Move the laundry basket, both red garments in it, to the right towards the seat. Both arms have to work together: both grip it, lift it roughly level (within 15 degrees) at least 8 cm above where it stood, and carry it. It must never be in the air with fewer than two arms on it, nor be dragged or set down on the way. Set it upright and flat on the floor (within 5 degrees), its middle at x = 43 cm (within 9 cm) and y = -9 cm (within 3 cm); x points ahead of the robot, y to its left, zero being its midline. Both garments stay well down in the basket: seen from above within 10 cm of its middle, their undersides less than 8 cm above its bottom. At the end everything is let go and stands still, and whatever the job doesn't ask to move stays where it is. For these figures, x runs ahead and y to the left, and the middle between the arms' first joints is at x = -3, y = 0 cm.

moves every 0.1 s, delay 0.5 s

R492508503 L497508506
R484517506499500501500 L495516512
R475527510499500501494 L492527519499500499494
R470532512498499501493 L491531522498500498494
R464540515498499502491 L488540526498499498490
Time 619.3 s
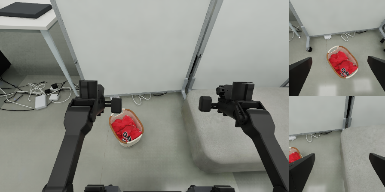C548 R584622358503562578600500497086 L459626357500565576600501499086

R461544516498499502495 L487543529498499498500
R458547516498499502490 L487546530498500498489
R459547516498499502494 L487545530
R460548516498500502489 L487546530498500498488
R461548516498500502494 L488547529498499498495
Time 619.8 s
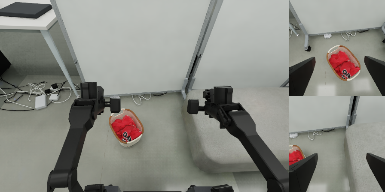C548 R573634362501564577600501498076 L455637365501566575600499499077

R461548516498499502489 L488547529498499498487
R462549515497499502494 L488548529498500498495
R463550515497499502489 L488549528498500498488
R464549515498499503495 L489549527498500497500
R465551514498499503491 L489549526498499497490
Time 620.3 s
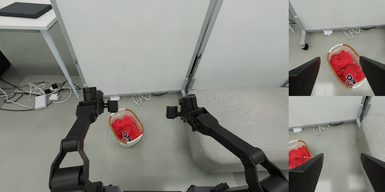C548 R553658369498567574600504499056 L449660380502569572600496500057

R466552514497499503500 L489549526498499498500
R467553514497499503494 L490552524498499498492
R468553513497499503500 L490552524498500497500
R470555512497498503500 L491553522498500497495
R471556511497498503500 L491554521498499497500
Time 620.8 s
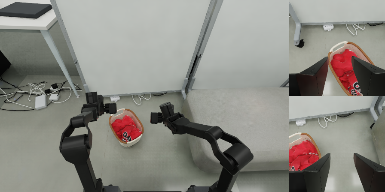C548 R534684376495571571600507501036 L443686393505572570600492502037

R474557510497499503500 L492555518498499497500
R477557510496499503500 L493555517498499497500
R482549508497499503500 L495549513497499497500
R486542506498499503500 L496543510498499497500
R491532503498499503500 L498531507499500498500
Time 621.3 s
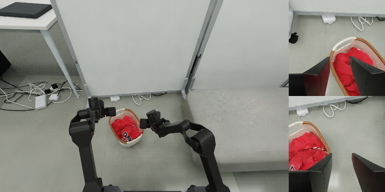C548 R519712382490574566599511502031 L438713404507574567599487503028

R494525503498499502500 L499525504499500499500
R497513501 L499512502
R499503502 L500504501
hold
hold
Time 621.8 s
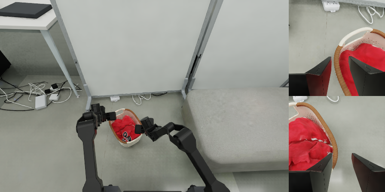C548 R510737385486577562599515503030 L435738410510577564598482506026

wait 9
R496505502 L501504501
R492509505 L501509502
R490515507501499501500 L503515504500499499500
R490519507 L504520504
R493522507 L505521505
R494521507 L504522505
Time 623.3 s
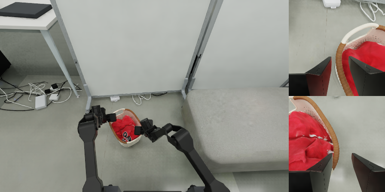C548 R509742385484578561599517504030 L435742411511577563598482506026

R496518505 L503518506
R497516503 L503516504
R497511502 L502511502
R498508502 L501508502
R499504500500499500470 L501504501500500500473
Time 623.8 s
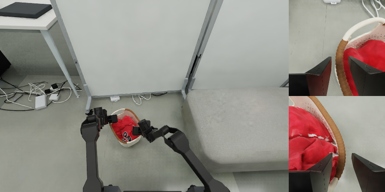C548 R505751389483577561598518504030 L437751412511577563598481507026

R500502500500499500470 L500502500499500500473
R501502499499500499484 L499500499499499500484
R501502499499500499486 L499500500500500500486
R500502498500499499486 L499501499500500500486
R500502498500499499486 L499499501500500501486
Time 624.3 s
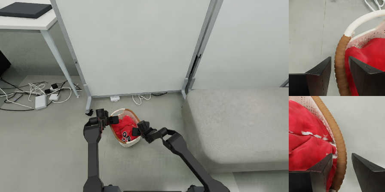C548 R504757390483577561598518505024 L438757414511577563598481506021

hold
hold
hold
hold
hold
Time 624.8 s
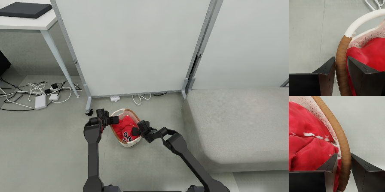C548 R504756391483577561598518504015 L439757414511577563598480507015

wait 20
R501494499 L500493500
R500486500 L500487500
R501477498 L501476500
R502469499500501501490 L502467502
R507463496500502501490 L508461501501502500490
R510459493501503500490 L512458500501503500490
R514464490501504500490 L517462499501504500490
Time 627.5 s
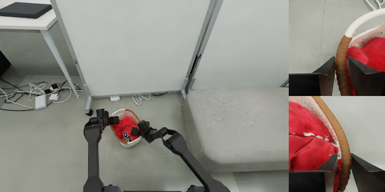C548 R504756390484578561598517504015 L439757413511578562598481507015

R516468488500505501490 L520466499501504500490
R516477488500504501490 L519475499501504500490
R514483490500504501490 L517481499501503500490
R508490496 L508490500
R502496499 L502494502
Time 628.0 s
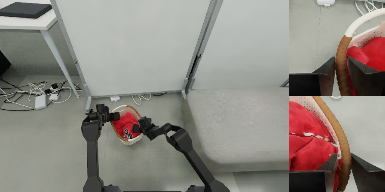C548 R507740388486578561599517502015 L443741413513578561598480504015

R499498500 L499497502
R500498501 L498497502
R500498501 L499498501
R499497502 L499497502
R499498501 L499498502
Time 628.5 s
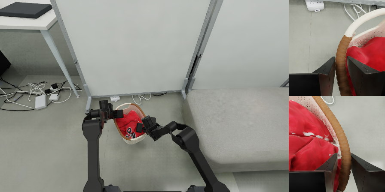C548 R514731383489578562598517496015 L450732412517578561598480498015

L499498501
hold
hold
hold
hold
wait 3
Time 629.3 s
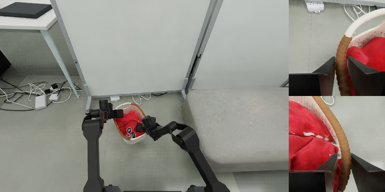C548 R513731384489577562598517496015 L450731412516577561598480498015

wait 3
R507500494500501500490 L510499499500502500490
R515500488500504500490 L520499497500505500490
R524500481500506499490 L530498496500507500490
R528499478500507499490 L535497495500507500490
R534500475500508500490 L543497493500508500490
R537501472500509500490 L548498491500509500490
R539502471500509500490 L550500490500509501490
R539502473500508500490 L550501489500509500490
R539505473500507499490 L549503488500508500490
R540507473500507499490 L549505488500507500490
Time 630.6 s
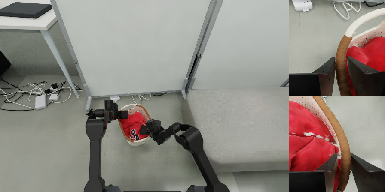C548 R523730376494577563598518488015 L463730410522577559597480490015

R539510475500506500490 L548509487500506500490
R539512476500506500490 L548511487501506500490
R538518477500505500490 L545518486500505500490
R536524478499504500490 L542523486500504500490
R531531482 L535531487500503500490
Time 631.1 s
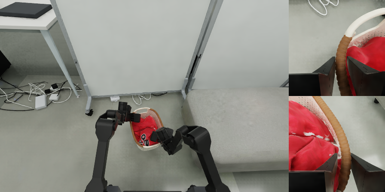C548 R542730363503577564595518474015 L487730405530577556595481476015

R526536486500502499490 L528536489
R518536491 L519536493
R512534495 L512534495
R506527498 L506527498
R503522499 L504523498
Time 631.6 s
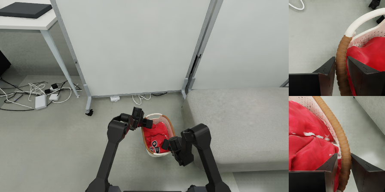C548 R560738352508577563592518466015 L509738398535577554593481467015

R501514500 L502515498
R501508501 L501510498
R501503500 L500505499
L500504498
L501502498
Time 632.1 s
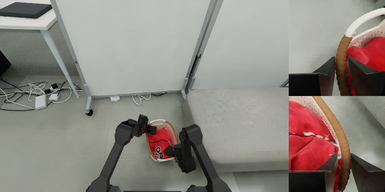C548 R566754348509577564592518465015 L516754396535577554592481467015

L501503497
L501502497
L500502498
L500502498
hold
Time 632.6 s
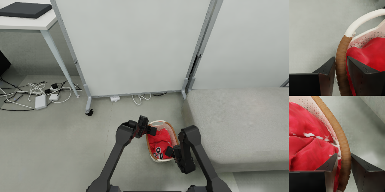C548 R567756349509576564592519464015 L516757396535576554593482467015

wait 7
R500501499500500500514 L501500500500501500514
R500501499500500500514 L500499501500501500514
R500501499499500500513 L499500501500500500513
hold
L501498502
hold
hold
R502490500 L499489501
R503480500 L495481501
R502468498 L493468501
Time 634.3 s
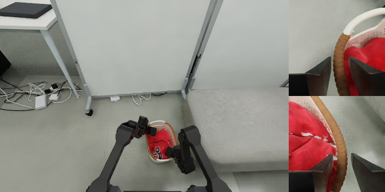C548 R567757348509577564592518465028 L516757395535577554592481467026

R501460497 L492460501
R496454498500499500540 L491454501500500500540
R493452498500500500540 L492451500500500500540
R493459498500500500540 L494458499500501500540
R495466499500500500522 L496466500500501500523
R497482499499500500508 L498482500500500500509
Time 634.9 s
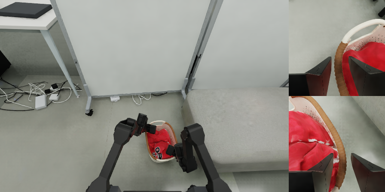C548 R567748348509577564592518464028 L514748396535577554593481467026

R499494499 L499495499
hold
hold
hold
hold
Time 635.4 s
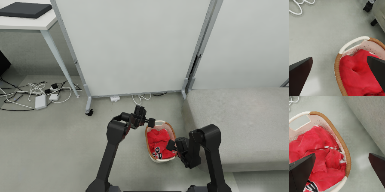C548 R565728348509577564592518465085 L511728397535577554592481467085

hold
hold
hold
hold
hold
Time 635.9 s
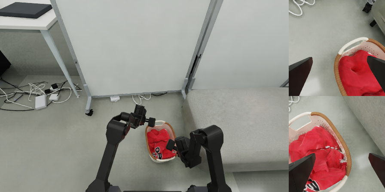C548 R564727348509577563592518465085 L511727397535577554592481466085

hold
hold
hold
hold
hold
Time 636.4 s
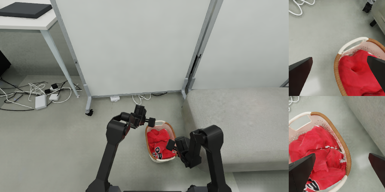C548 R565727348509577563592518465085 L511727397535577554592481466085

done
